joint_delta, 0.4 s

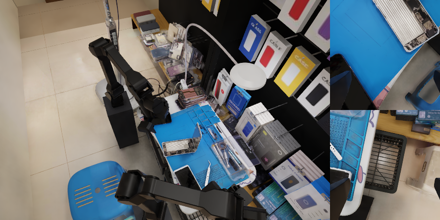R joints -34 74 69 -69 -17 -47, 242 -412 181, 38 11 -92, 26 -96 0, 86. L joints -67 81 57 -45 -9 -22, 148 34 106, 28 -26 -92, -69 -73 0, 86. Camera -18 -472 975, 21 54 -82, 94 -35 1

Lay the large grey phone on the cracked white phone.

L569280366401435355501
